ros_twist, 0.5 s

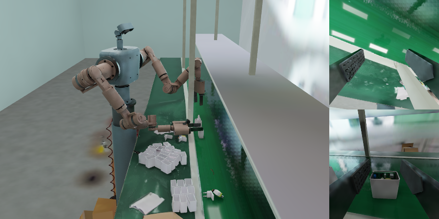R 538 78 74, 90 43 1, 43 -90 -1, 58. L 440 422 130, 6 0 -100, 66 -75 4, 82. Camera 942 -1739 873, -32 88 -34, 94 34 0

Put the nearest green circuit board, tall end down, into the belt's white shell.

right_twist: {linear: {x: -0.112, y: -0.047, z: 0.088}, angular: {x: 0.00, y: 0.00, z: 0.00}}
right_gripper: {position: 0.058}
left_twist: {linear: {x: 0.000, y: 0.000, z: 0.000}, angular: {x: 0.00, y: 0.00, z: 0.00}}
left_gripper: {position: 0.082}
